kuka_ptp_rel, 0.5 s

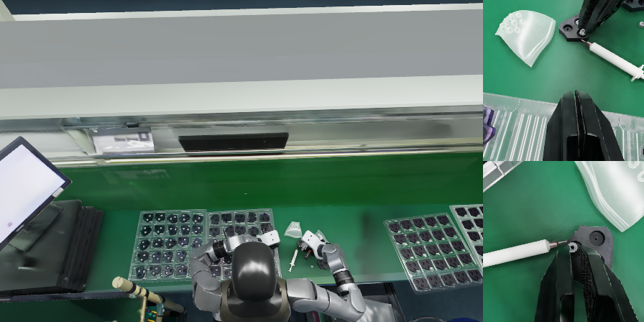R joints 12 -61 -7 -16 26 29 50, 212 -223 18, 39 51 -77, 77 -64 -2, 6. L joints -55 23 -55 -17 -48 57 -4, 214 -118 49, 13 -77 -63, -98 -18 1, 0. Camera -128 38 1177, 56 -1 -83, -3 -100 -1

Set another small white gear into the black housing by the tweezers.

R: PTP_REL {A1 0.03, A2 -0.08, A3 -0.02, A4 0.46, A5 -0.01, A6 -0.47, A7 0.21}
R: GRIP(2.9)
